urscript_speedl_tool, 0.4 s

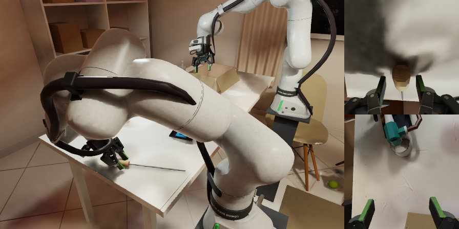R 196 436 1380, -3 85 -53, -80 29 52, 86. L -211 623 720, 55 83 -8, 13 1 99, 49. Camera 642, 0 48 88, 100 1 0

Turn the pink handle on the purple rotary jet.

speedl(in_tool([0.000, 0.000, 0.000, 0.00, 0.00, 0.00]), a=5) # right
rq_move(0) # right
speedl(in_tool([-0.003, -0.001, 0.003, 0.00, 0.00, 0.00]), a=5) # left
rq_move(119) # left
